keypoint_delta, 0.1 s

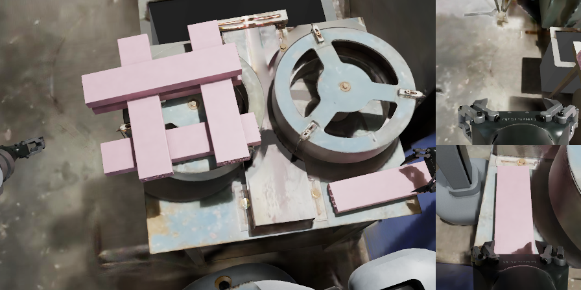R 514 1190 302, -40 91 -12, -22 3 97, 75. L -495 1085 371, -9 82 56, 98 -4 21, 101. Camera 1255, 0 95 32, 100 0 0

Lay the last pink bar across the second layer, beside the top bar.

R500500500506499474494501526 L500500500505500501496500499
